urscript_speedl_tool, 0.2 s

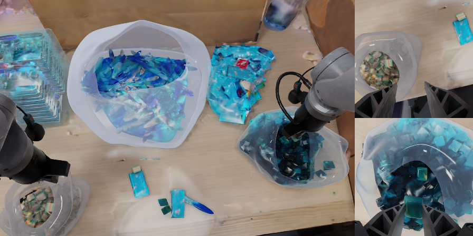R 305 708 325, 0 100 0, 86 -1 51, 15. L -270 621 176, 0 100 0, 100 0 -8, 30. Camera 843, 0 88 47, 100 0 0

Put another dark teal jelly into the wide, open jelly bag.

speedl(in_tool([0.001, 0.002, 0.025, 0.00, 0.00, 0.00]), a=5) # right
rq_move(213) # right
speedl(in_tool([0.000, 0.000, 0.000, 0.00, 0.00, 0.00]), a=5) # left
rq_move(161) # left
